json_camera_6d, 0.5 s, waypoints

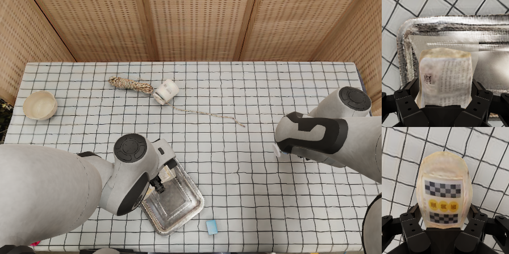R 359 59 845, 0 37 93, 31 88 -36, 68. L -128 165 828, 0 37 93, 57 76 -30, 75. Camera 874, 0 -37 -93
{"right": {"position": [0.359, 0.059, 0.845], "rotation": [0.951, -0.288, 0.114, 0.310, 0.882, -0.356], "gripper": 0.068}, "left": {"position": [-0.128, 0.165, 0.828], "rotation": [0.818, -0.533, 0.215, 0.575, 0.760, -0.302], "gripper": 0.075}}

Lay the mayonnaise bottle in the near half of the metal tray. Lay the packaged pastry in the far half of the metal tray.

{"right": {"position": [0.359, 0.059, 0.845], "rotation": [0.951, -0.288, 0.115, 0.310, 0.881, -0.356], "gripper": 0.028}, "left": {"position": [-0.126, 0.172, 0.845], "rotation": [0.811, -0.543, 0.219, 0.585, 0.752, -0.302], "gripper": 0.075}}
